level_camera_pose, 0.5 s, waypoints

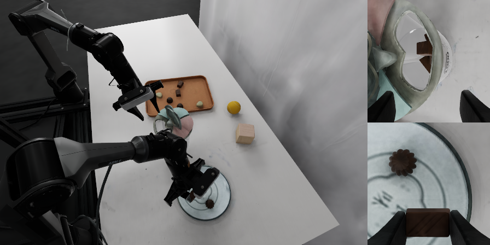R 27 618 158, 27 92 -28, -64 -5 -77, 34. L -112 495 382, 38 90 -24, -90 29 -33, 52. Camera 681, 0 82 57, 100 0 0
R507654289527592472436495423034 L472624346538590476410529467052

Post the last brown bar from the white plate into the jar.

R495634304530595494497494400024 L476632374540591489439517422053
